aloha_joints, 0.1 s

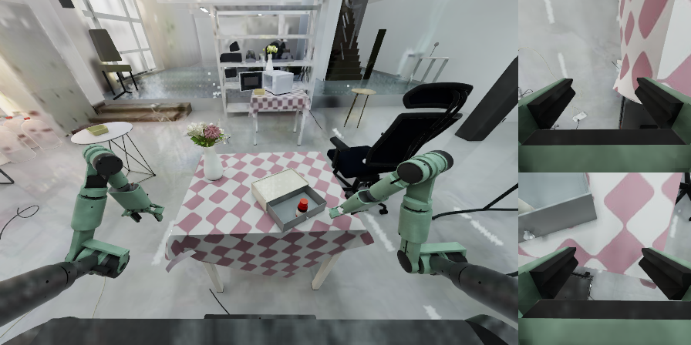R joints 130 -78 -79 -121 27 139 11, 515 -328 62, 34 8 -94, 21 -98 -1, 75. L joints 50 80 -89 -109 -32 141 -37, 510 455 31, 4 -2 -100, 3 -100 2, 75. Torso joints 505. Camera 103 -3 615, 78 1 -63, 0 -100 -1
[0.865, 1.399, -1.557, -1.900, -0.557, 2.464, -0.648, 1.00, 2.268, -1.361, -1.372, -2.109, 0.464, 2.425, 0.199, 1.00, 0.505]

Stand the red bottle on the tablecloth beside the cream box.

[0.865, 1.399, -1.557, -1.900, -0.557, 2.464, -0.648, 1.00, 2.369, -1.426, -1.426, -2.154, 0.471, 2.471, 0.204, 1.00, 0.505]
